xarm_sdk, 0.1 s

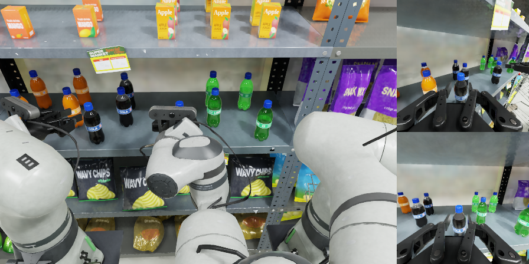R 392 31 156, 98 -10 -18, -11 -99 0, 49. L 402 364 156, 79 -58 -18, -59 -81 1, 50. Camera -328 13 690, 76 -5 -64, -5 -100 2
right.set_servo_cartesian([392.1, 30.9, 155.9, 179.6, -79.8, -5.6])
right.set_gripper_position(476)
left.set_servo_cartesian([401.7, 363.8, 155.5, 178.1, -79.8, -34.4])
left.set_gripper_position(481)

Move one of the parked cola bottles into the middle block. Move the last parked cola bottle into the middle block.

right.set_servo_cartesian([392.0, 36.2, 156.8, 179.5, -79.8, -5.9])
right.set_gripper_position(478)
left.set_servo_cartesian([401.5, 363.7, 155.6, 178.1, -79.9, -34.4])
left.set_gripper_position(484)
